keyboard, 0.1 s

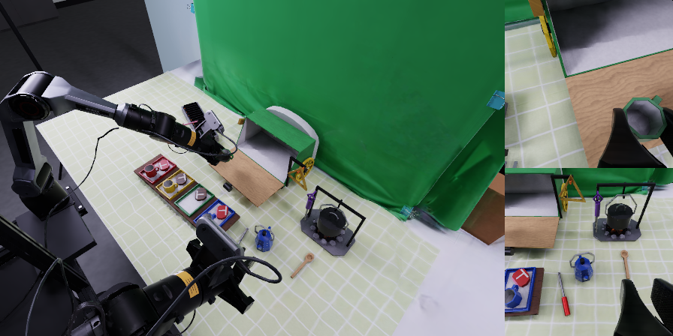R -13 481 200, 59 56 58, 70 -1 -71, 20. L -87 591 578, 62 73 29, 45 -2 -89, 31. Camera 698, 0 75 66, 100 0 0

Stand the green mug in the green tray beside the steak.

L> a10 s11 e3 x7
